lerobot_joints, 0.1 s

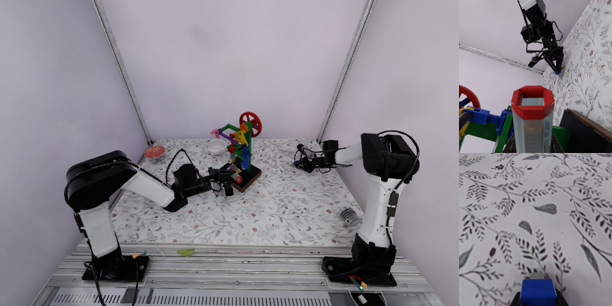R joints -4 123 69 4 -38 -37, 499 -352 32, 58 55 -60, 69 -73 0, 24. L joints -48 107 39 65 18 69, 276 5 177, 40 -92 -3, -34 -12 -93, 24. Camera -176 4 666, 77 2 -64, 1 -100 -2
{"right_j1.pos": -4.0, "right_j2.pos": 123.3, "right_j3.pos": 68.8, "right_j4.pos": 3.5, "right_j5.pos": -37.7, "right_j6.pos": -36.7, "right_grip.pos": 25, "left_j1.pos": -48.3, "left_j2.pos": 106.8, "left_j3.pos": 39.1, "left_j4.pos": 64.6, "left_j5.pos": 17.7, "left_j6.pos": 69.2, "left_grip.pos": 25}

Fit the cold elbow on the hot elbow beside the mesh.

{"right_j1.pos": -2.7, "right_j2.pos": 117.2, "right_j3.pos": 66.7, "right_j4.pos": -0.7, "right_j5.pos": -39.4, "right_j6.pos": -38.3, "right_grip.pos": 0, "left_j1.pos": -49.1, "left_j2.pos": 102.2, "left_j3.pos": 44.4, "left_j4.pos": 46.7, "left_j5.pos": 16.3, "left_j6.pos": 62.5, "left_grip.pos": 0}
